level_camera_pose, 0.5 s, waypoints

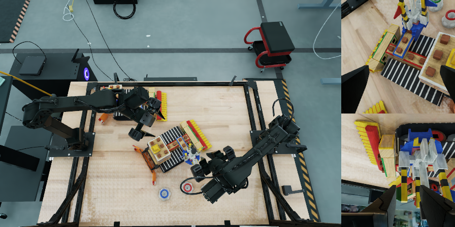R 143 819 200, -31 77 55, -87 0 -49, 25. L -51 775 315, 67 73 -16, -49 27 -83, 78. Camera 1016, 0 90 43, 100 0 0
R536705300469577555413500451025 L487694329567573484451527417078

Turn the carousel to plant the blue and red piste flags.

R536705300469577555413500451026 L479714326525587458414500448080
